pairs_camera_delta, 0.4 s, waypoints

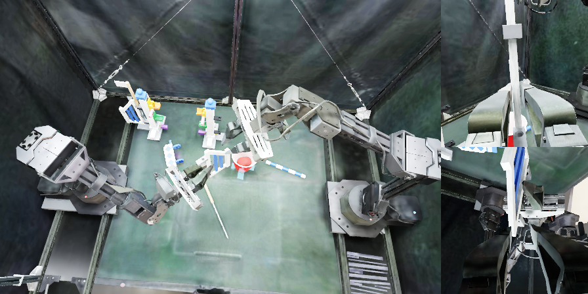R 16 1 668, -57 42 71, 34 90 -26, 22. L -32 55 758, 77 -64 2, 59 70 -40, 8. Camera 984, 1 -42 -91

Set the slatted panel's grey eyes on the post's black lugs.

R: position x=+13 y=-23 z=+40 rotation rx=-0.3 ry=+12.0 rz=-12.2 grip=+1 | L: position x=+0 y=+0 z=+0 rotation rx=+0.0 ry=-0.1 rz=+0.0 grip=-8
